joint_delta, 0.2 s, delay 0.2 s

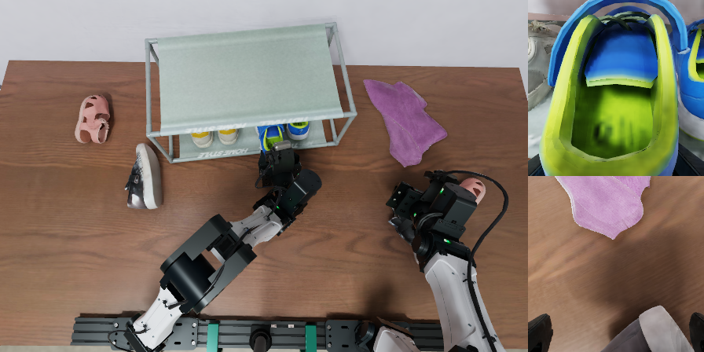R joints -20 80 37 -5 -4 5, 336 -369 95, 65 -19 -74, -38 -92 -9, 85. L joints -47 132 73 25 -54 -28, 457 -25 50, 92 22 -33, 22 -97 -1, 60. Camera 150 6 848, 28 -1 -96, 2 -100 1

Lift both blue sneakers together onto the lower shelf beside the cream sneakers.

R268609729256397397506 L571613660485577555493
